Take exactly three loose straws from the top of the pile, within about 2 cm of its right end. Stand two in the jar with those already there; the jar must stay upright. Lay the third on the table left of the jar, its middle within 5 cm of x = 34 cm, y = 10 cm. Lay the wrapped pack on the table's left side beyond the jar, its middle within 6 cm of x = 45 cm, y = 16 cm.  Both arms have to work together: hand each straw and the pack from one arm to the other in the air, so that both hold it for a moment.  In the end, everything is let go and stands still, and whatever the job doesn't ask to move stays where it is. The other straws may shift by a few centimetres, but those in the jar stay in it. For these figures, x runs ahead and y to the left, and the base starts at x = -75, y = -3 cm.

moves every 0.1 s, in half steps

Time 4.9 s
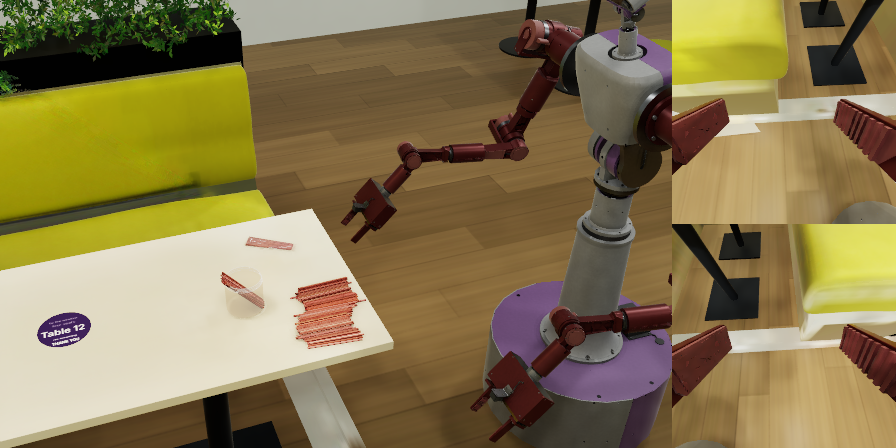C535 R509862760435574480470499595092e643809809 L589869570437574478469502595092e726809611 E500536

R512486495499496496500 L500482506500506500500
R528480492501492490500 L499464504500510500500
R556448483500484479500 L498426518501524503500
R580420475499476470500 L499392529503536503500
R585408473498474468500 L500382532503540503500
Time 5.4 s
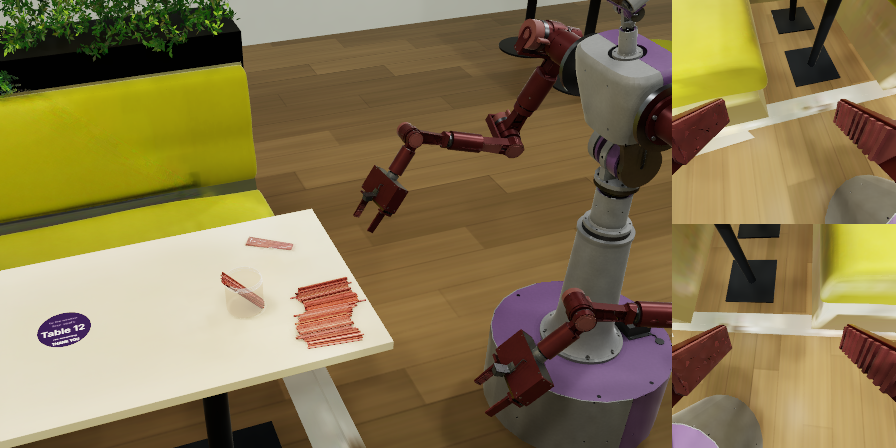C535 R523848755453583471457507590092e639808812 L589851579432573495492499600092e729805598 E500536

R586408475500474468500 L498380531501540503500
R587410472499476470500 L493378534503540505500
R586412467500478473500 L491380539503542505500
R586418456501482477500 L490382543503544505500
R587426446502486482500 L486384548503546503500
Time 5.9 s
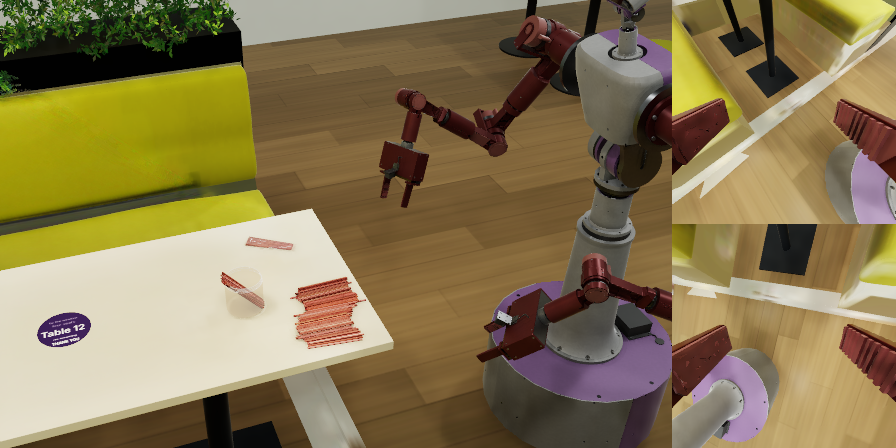C535 R545824746481591464443520580092e627805808 L588821593435571527535497594092e723797575 E500536

R587436434504492489500 L480386556503548505500
R587446425504496493500 L476392562503550505500
R585458414506502500500 L471396568504550506500
R582468409507506504500 L469402570504550506500
R584474403508508507500 L470404572503550505500
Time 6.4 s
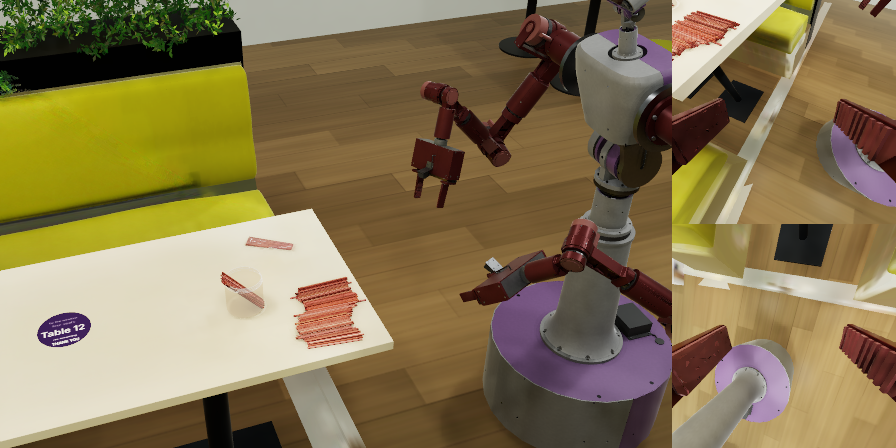C535 R566811726483593467443518580092e625806793 L583797610451567555572496569092e700790564 E500536

R583478401508510509500 L469402574504552506500
R580478402509512511500 L469404574504552506500
R584478399509512511500e515490416 L467404574504550506500
R582478398507512511500e515484415 L469404576504552506500
R581480400509510511500 L469404576503552505500
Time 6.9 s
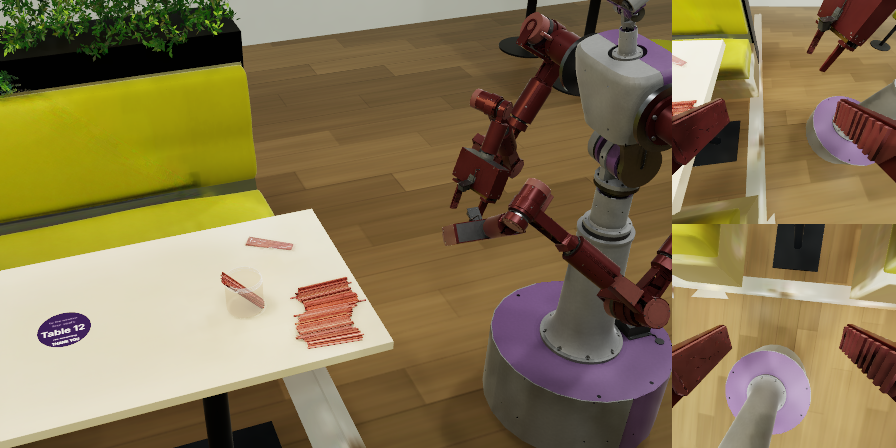C535 R590805697469593478453505588092e630803770 L576771634485563576598499520092e663775568 E500536

R566482421508508509500 L474420561503540503500
R548488442504506506500 L480438542503528503500
R530494466 L488462523501516503500
R516498484504502501500 L492478512499508502500
R506498494e492494493 L495488503
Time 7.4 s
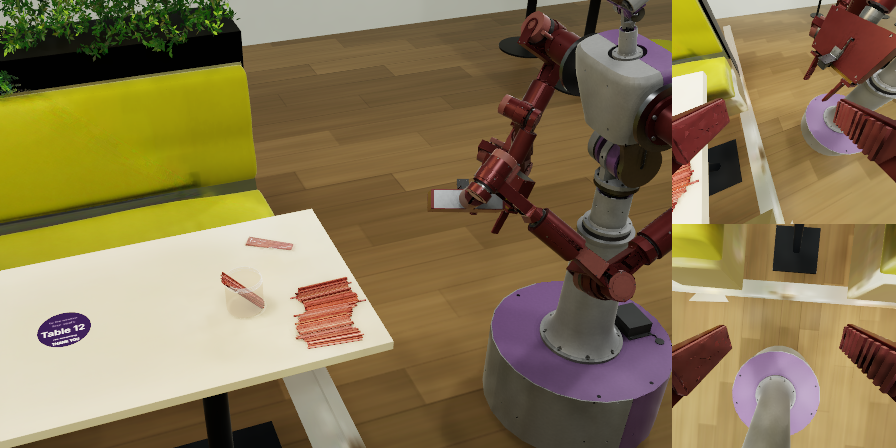C535 R599802686465592482456501590092e633800758 L573761644500562578600500499092e647764574 E500536

Re491498501 L497494497
L496496494
L497496495
L499498497
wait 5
B505501499
B509502498
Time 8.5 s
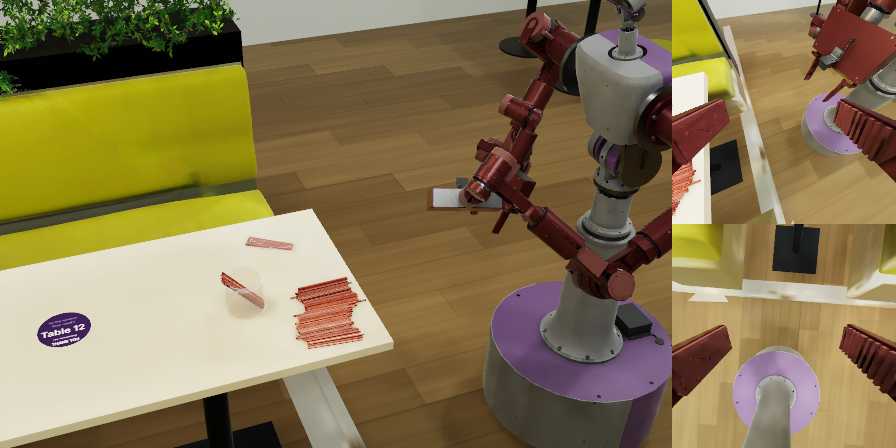C535 R599801685465592483456500590092e632799758 L573760643500562578600501499092e646764575 E500536

B514503498
B518504498
B520504498
B520505498
B520505498
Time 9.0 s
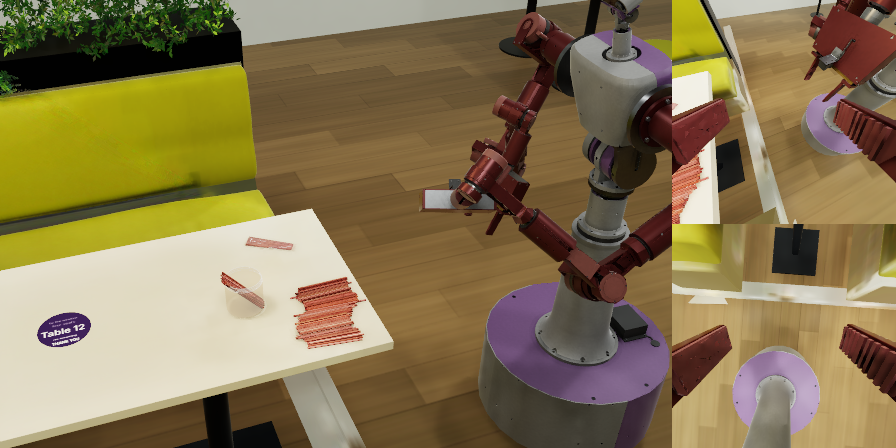C535 R594802683465592483457500590092e628799756 L568760642501562578600501499092e641764572 E500536

B520505498
B520505498
B520505498
B520505498
B520505498
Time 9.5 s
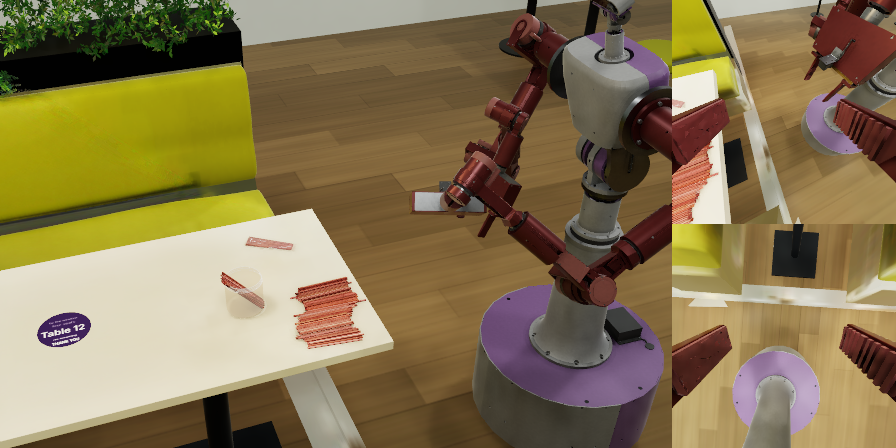C535 R589802681465592483457500590092e622799753 L562760639501562578600501498092e635764570 E500536

B520505498
B520506498
B520506498
B520506498
B520505498
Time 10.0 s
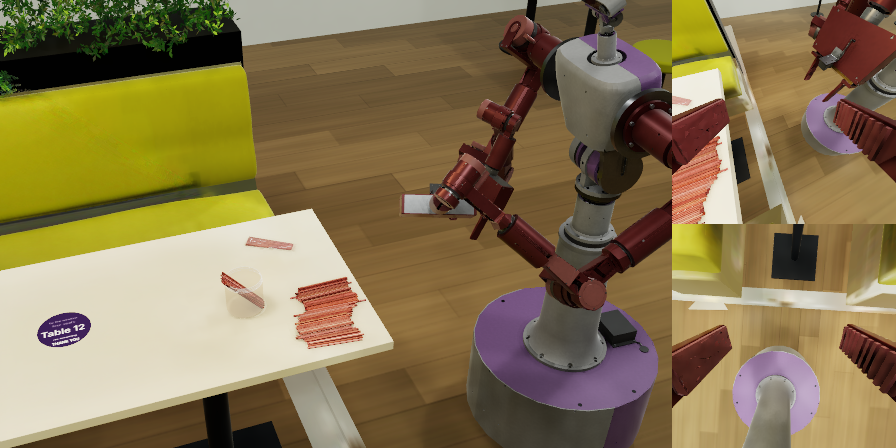C535 R583802678465592483458500591092e617799750 L556760637501562578600501498092e629764567 E500536

B520505498
B520505497
B519505497
B519505498
B519505498
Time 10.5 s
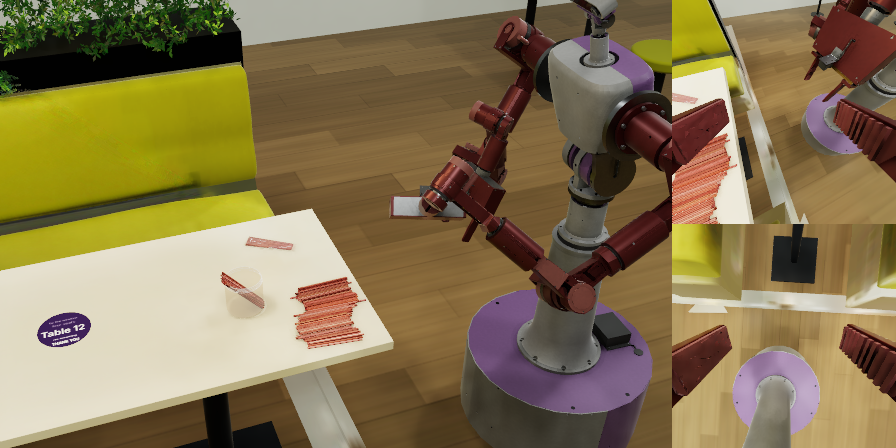C535 R578802676465592483458500591092e612799748 L551760634502562578600501497092e623764564 E500536

B520505498
B520505498
B520505498
B520506498
B520506498
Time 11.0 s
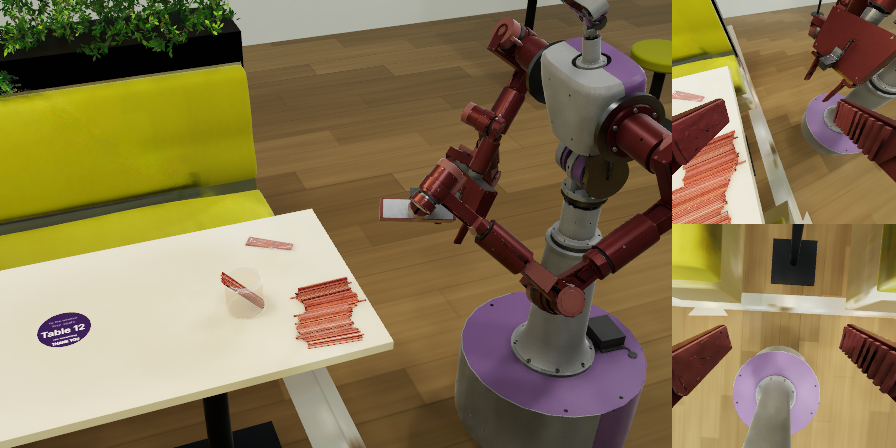C535 R573802673464592483459500591092e607799745 L545760632502562578600501497092e617764562 E500536

B520506498
B520505498
B520505498
B520505498
B520505498
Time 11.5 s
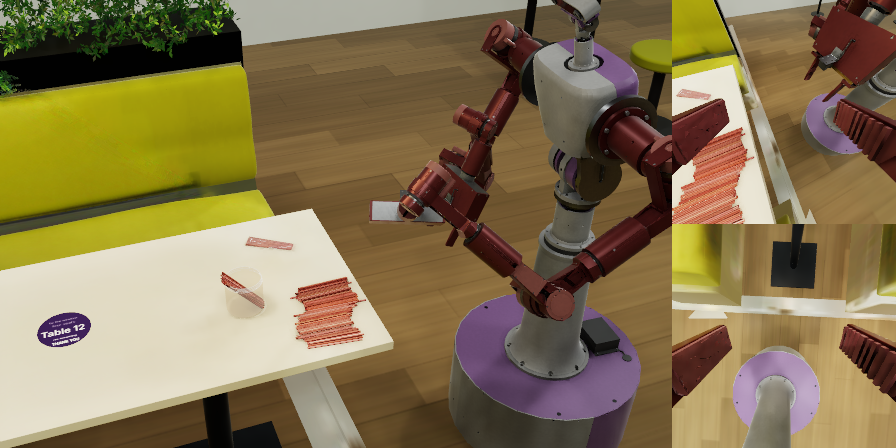C535 R567802671464592484459500591092e602799742 L539760630502562578600501496092e611764559 E500536

B520505498
B520505498
B520505498
B520505498
B520506498
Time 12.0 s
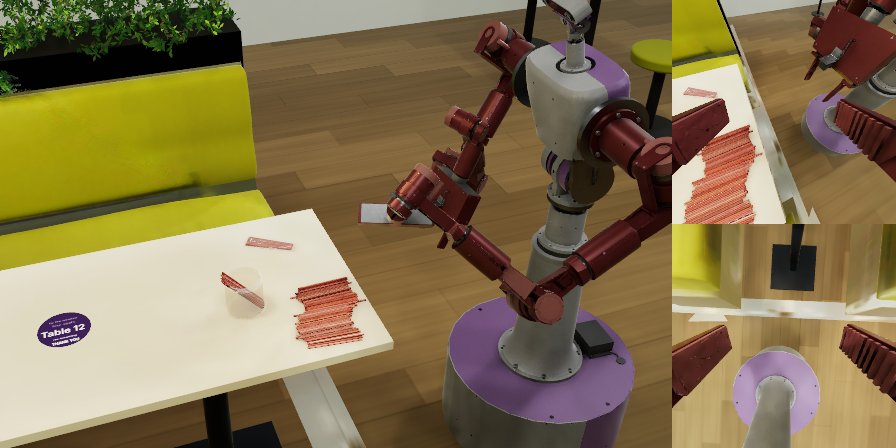C535 R561802668464592484459500591092e597799740 L533760627503562578600501496092e605764556 E500536

B520506497
B520506498
B520505498
B520505498
B519505498
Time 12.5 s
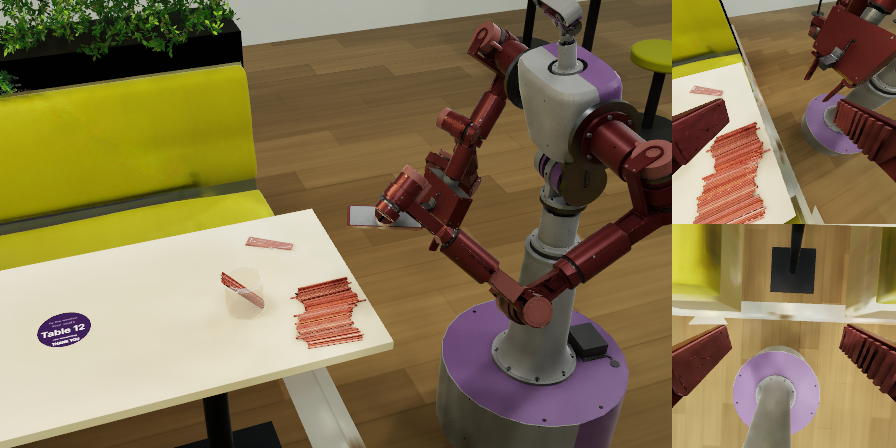C535 R556802666464592484460500592092e591799737 L528760625503562578600501495092e599764553 E500536

B519505498
B519505498
B520505498
B520505498
B520506498
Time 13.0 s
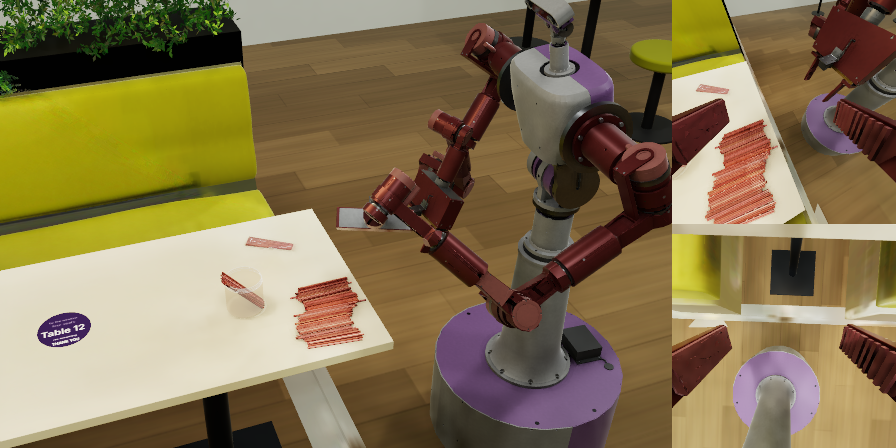C535 R551802664464592484460500592092e586799734 L522760623504562578600501495092e593764551 E500536

B520506498
B520506497
B520505498
B520505498
B520505498
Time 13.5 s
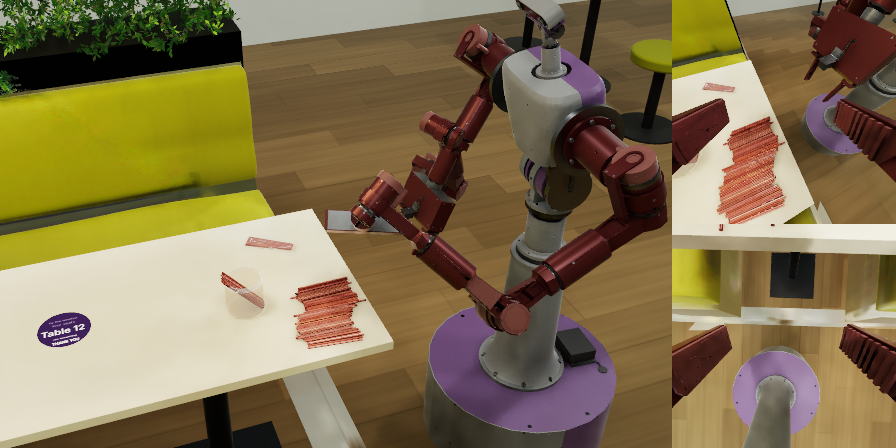C535 R546802661464592484461500592092e582799732 L517760621504562578600501495092e587764548 E500536

B520505498
B520505498
B520505498
B520505498
B520506498
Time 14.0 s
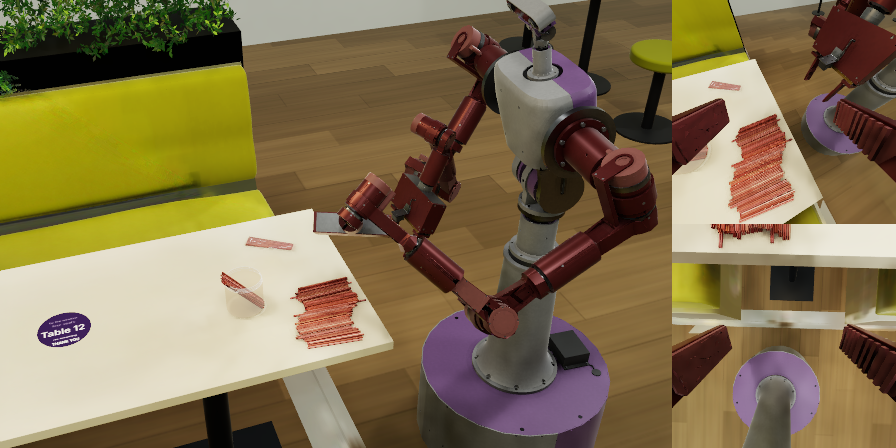C535 R540802659464592484461500592092e576799730 L511760618504562578600501494092e581764546 E500536

B520506498
B519506498
B519505498
B519505498
B520505497
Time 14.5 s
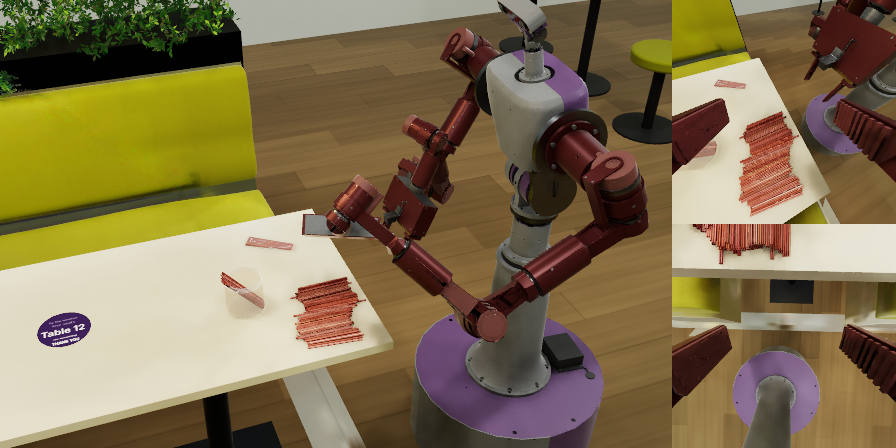C535 R534802656464592485462500592092e571799727 L505760616505562578600501494092e575764543 E500536

B520505498
B520505498
B520505498
B520505498
B520506498
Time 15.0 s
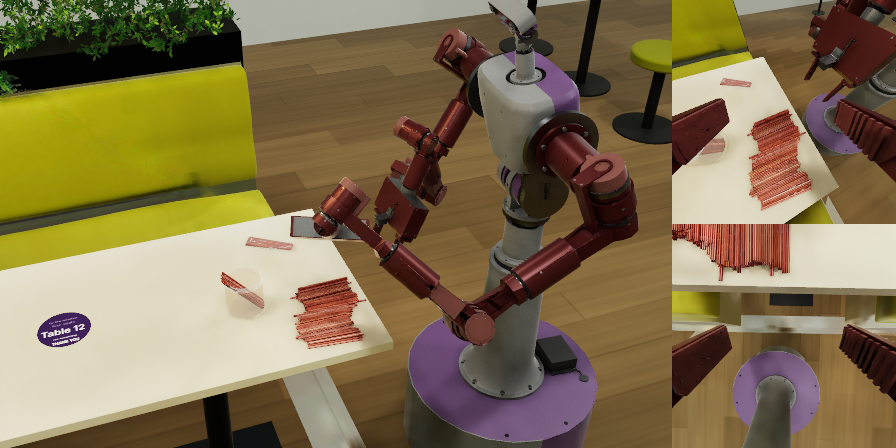C535 R529802654464592485462500592092e566799725 L500760614505562578600501493092e569764541 E500536

B520506498
B520506498
B520505498
B520505498
B520505498
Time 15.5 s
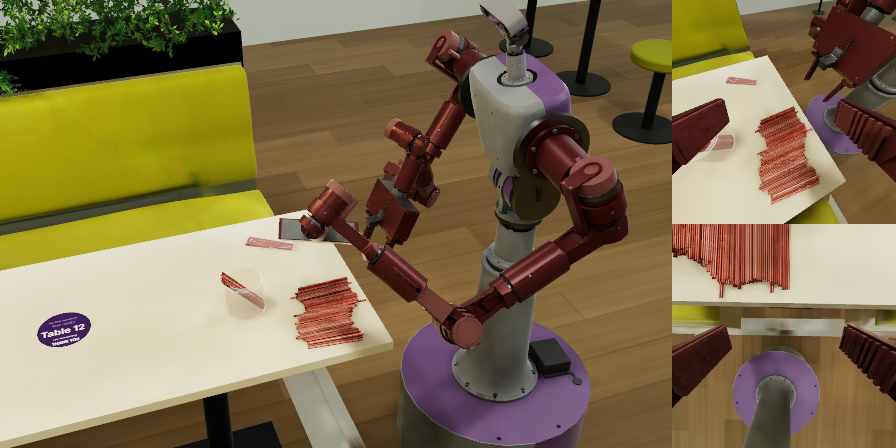C535 R523802652464592485462500593092e560799722 L493760612505562578600501493092e562764538 E500536

B520505497
B520505498
B519506498
B519506498
B515505498
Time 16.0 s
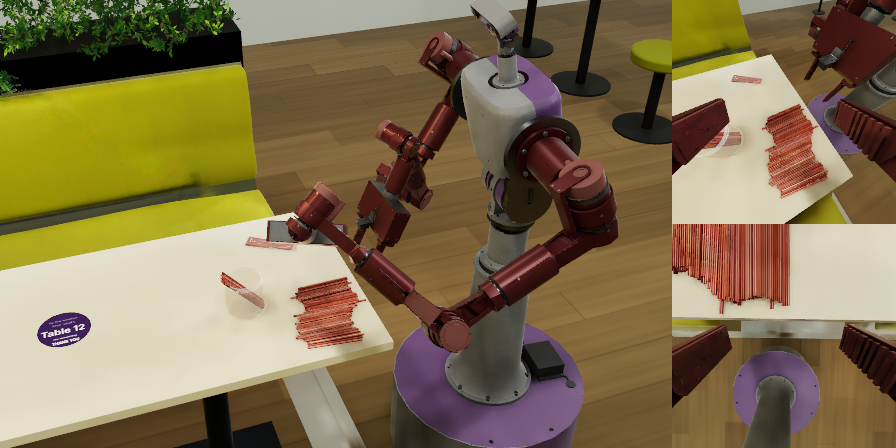C535 R518802650464592485463500593092e555799720 L488760610506562578600501492092e557764536 E500536

B510503499
B506502499
hold
hold
hold
hold
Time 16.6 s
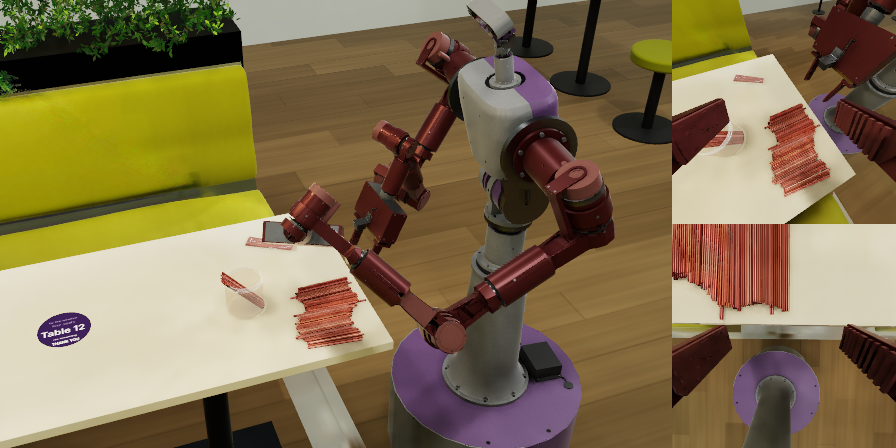C535 R516802649464592485463500593092e554799718 L486760609506562578600501492092e555764535 E500536

R502512500502500492460
R502522499506500485460
R505544497512500468460
R508564494518502451460
R504556493516502459470e472478479
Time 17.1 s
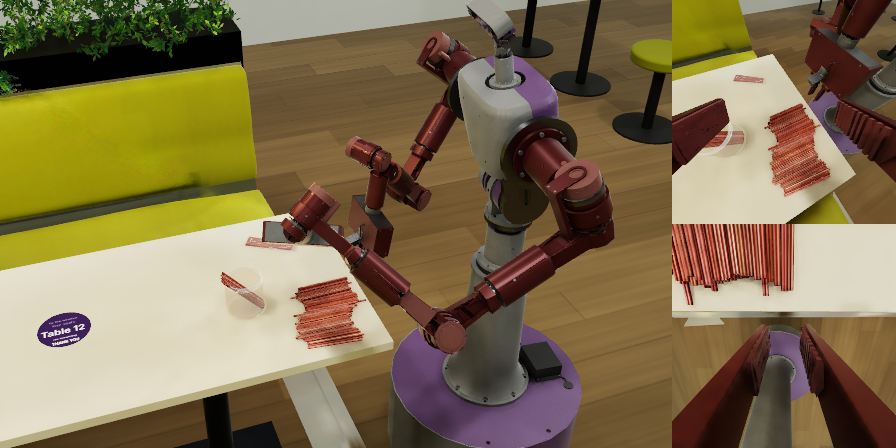C535 R517813648489599496464500593019e553796714 L486760609506562578600501492092e555764535 E500536

R500540492512500470485e463482491
R490520491506500485495
R484506488
R490500491
R493500496e475494508
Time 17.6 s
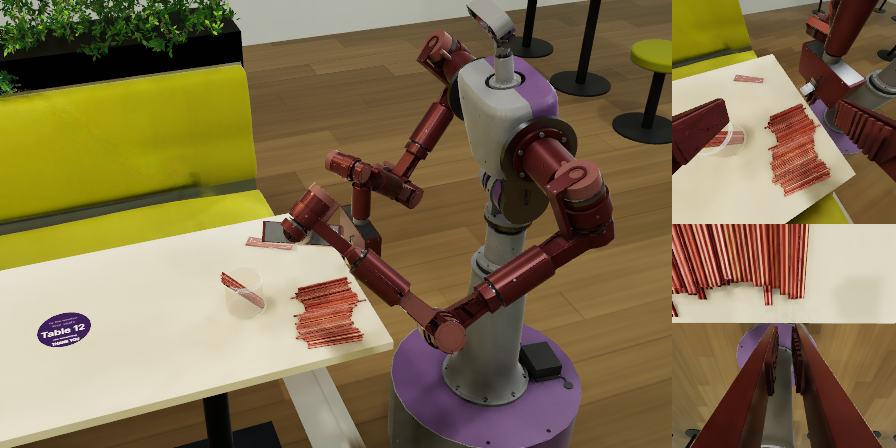C535 R515816646499600500464500593010e547793712 L486760609506562578600501492092e555764535 E500536

Re477496511
hold
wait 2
R498500500
R497500497
R493500496
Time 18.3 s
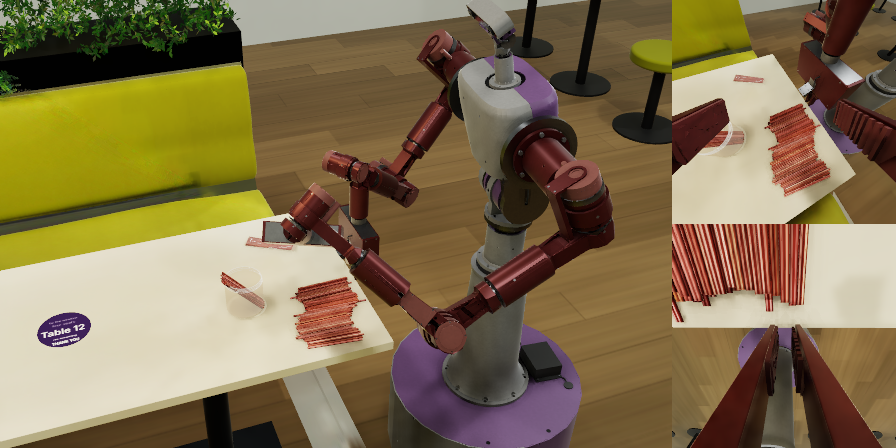C535 R514816646499600500464500593010e544792713 L486760609506562578600501492092e555764535 E500536

R487500495e474492506
R488500497e471492509
R490500500
R494500499
hold
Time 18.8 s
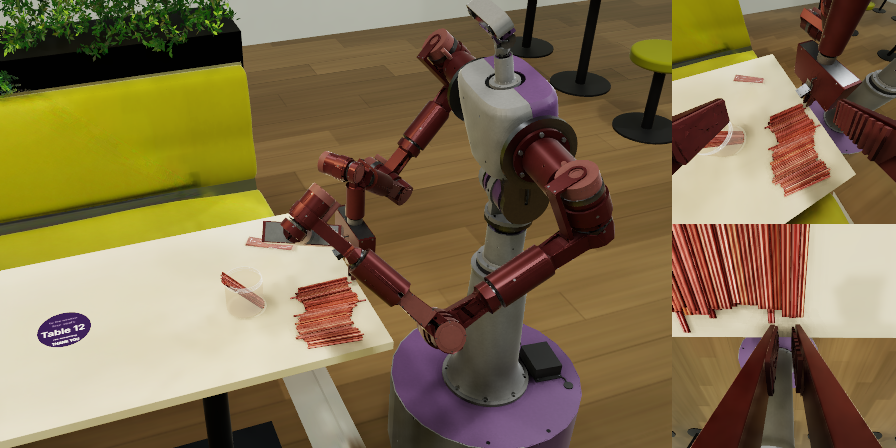C535 R512816645499600499464500593010e540791714 L486760609506562578600501492092e555764535 E500536

hold
Re490498506
Re490498506
hold
hold
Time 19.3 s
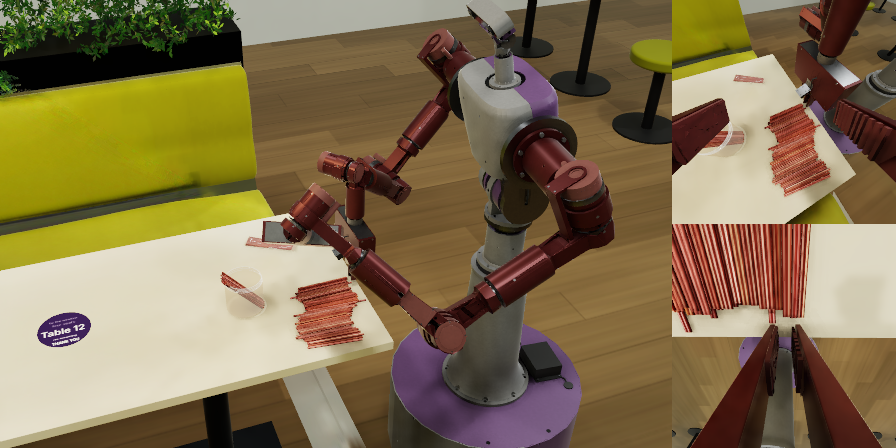C535 R512816645500600499464501593010e539791714 L486760609506562578600501492092e555764535 E500536

hold
R496502499500498498500
R494502500
R486500497
R479500493
R483500494
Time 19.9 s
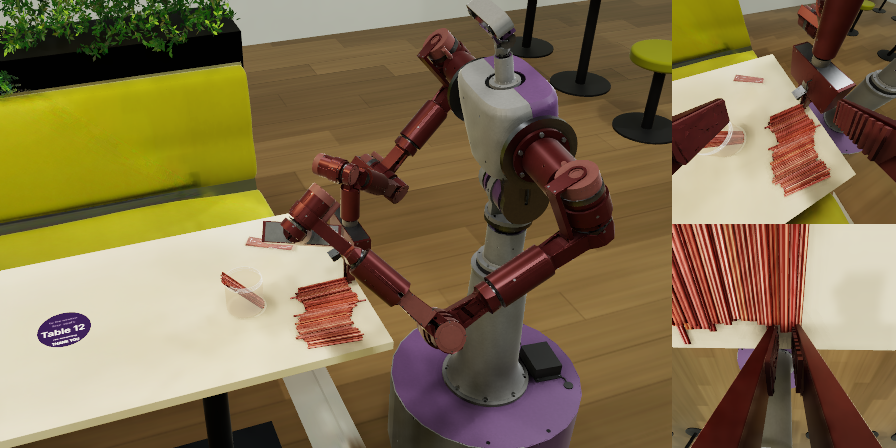C535 R509816644500600500463500593010e537789714 L486760609506562578600501492092e555764535 E500536

R489500495e480492505
R492500498e482494508
R492500500
hold
hold
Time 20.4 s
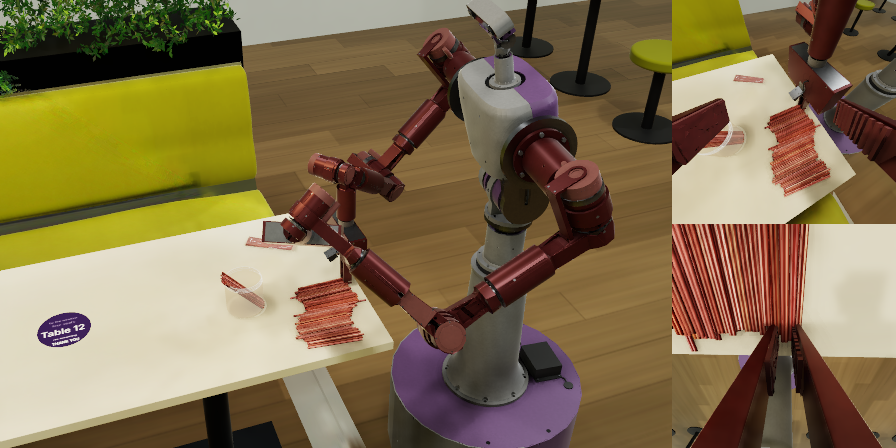C535 R507816643500600499463501593010e535788714 L486760609506562578600501492092e555764535 E500536

hold
hold
R500500500500500500495
R500498500500500500495
R500498500500500500496
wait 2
R502500500500500500508
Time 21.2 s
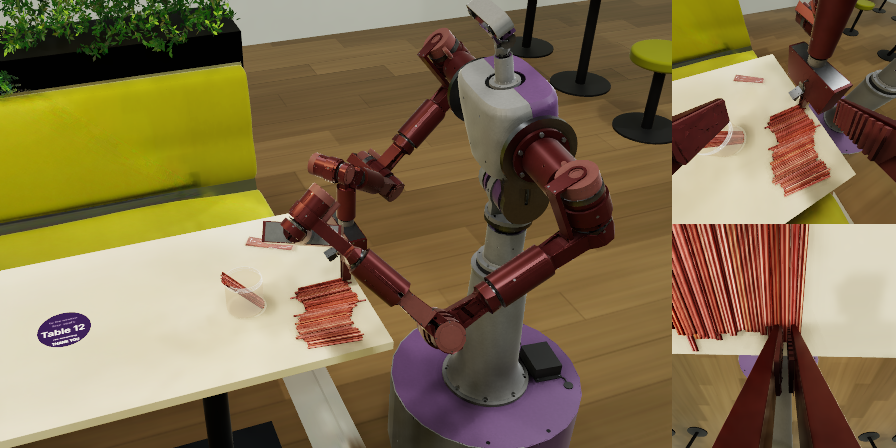C535 R507816643500600499463501593003e535788714 L486760609506562578600501492092e555764535 E500536

hold
hold
hold
hold
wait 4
R500482500 L501504502500500498460
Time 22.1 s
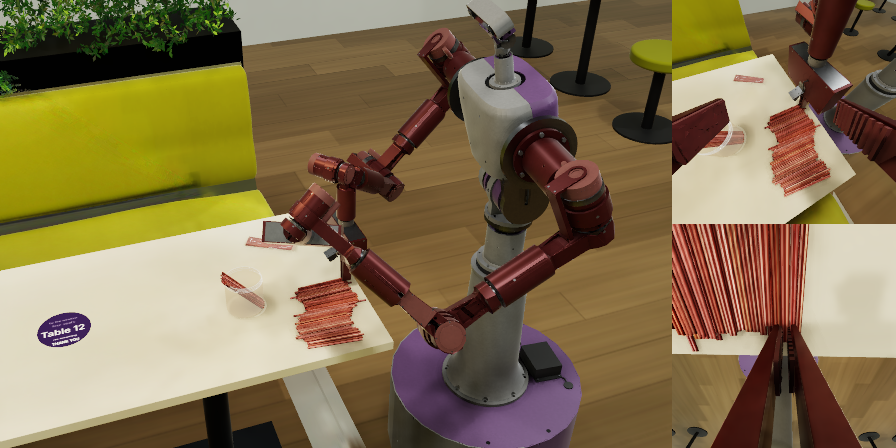C535 R507815644500600500463500593003e534788715 L486760609506562578600500492082e555764535 E500536

R500462500 L505508505500500498460
R490456506490480508500 L509516513500500500460
R483456512480458516500 L514524520500500500464
R479466517477452517500 L517526521502500500480
R479476519475452517500 L517526521502500500493
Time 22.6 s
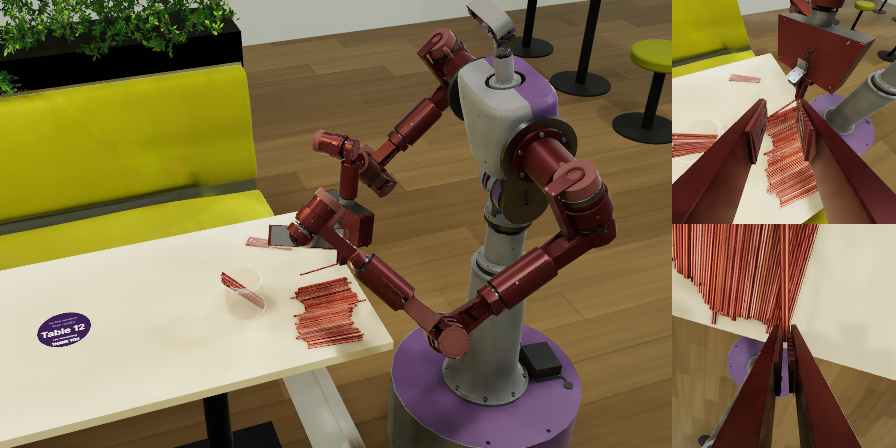C535 R503805646492598484436507577003e529789723 L489765613506562578600500492023e557768536 E500536

R478482521475452517500 L515526522
R479482519477452519500 L515526522
R479482519477452519500 L513526524
R481480520475452517500 L512524528
R481480520475452517500e513520565 L507522529
